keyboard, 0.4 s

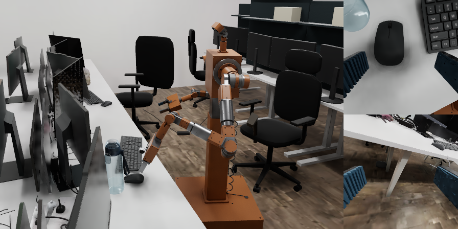R -88 809 2365, -93 36 -5, -17 -31 93, 88. L -144 787 1413, -47 88 5, 9 0 100, 88. Base. Camera 867, 0 34 94, 100 0 0

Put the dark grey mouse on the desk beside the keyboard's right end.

L> a2 s8 l1
